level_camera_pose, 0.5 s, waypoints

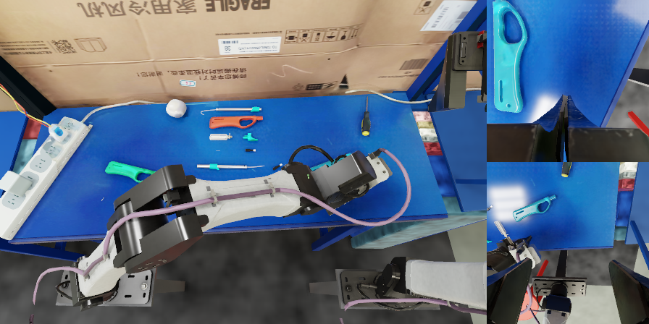R 348 382 271, 0 88 48, 100 0 -1, 87. L 213 662 207, 60 75 30, 42 3 -91, 0. Camera 702, -1 91 41, 100 1 0
R587596318500588548600500499087 L553665302560575530542503409000

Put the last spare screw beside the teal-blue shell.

L556661301564572527538501408000
